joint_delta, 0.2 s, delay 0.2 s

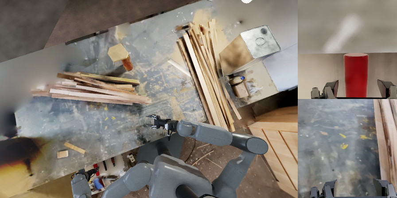R joints 36 73 -70 111 74 -28 -14, 277 282 236, -11 76 -64, 93 32 21, 58. L joints -29 52 123 -62 -64 15 34, -329 624 -135, 1 -1 -100, 63 -78 1, 64. Camera 278 267 1185, 17 6 -98, 31 -95 0

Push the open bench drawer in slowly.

R500500500500500500500501 L628575464421505444526501
